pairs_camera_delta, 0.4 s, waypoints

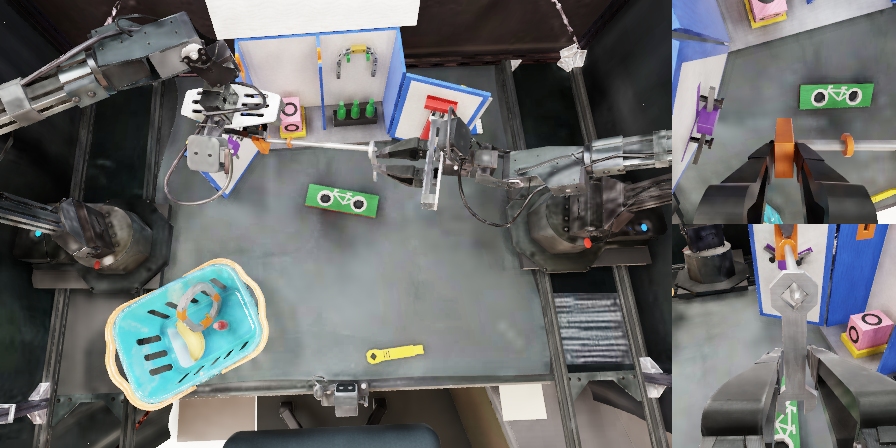R 76 -109 651, -97 -11 23, 17 -95 25, 14. L -133 -152 642, 17 28 94, 97 12 -21, 14. Camera 814, -1 -25 -97

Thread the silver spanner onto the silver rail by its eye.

R: position x=-31 y=-4 z=+6 rotation rx=+0.1 ry=-0.2 rz=-0.1 grip=-14 | L: grip=-14
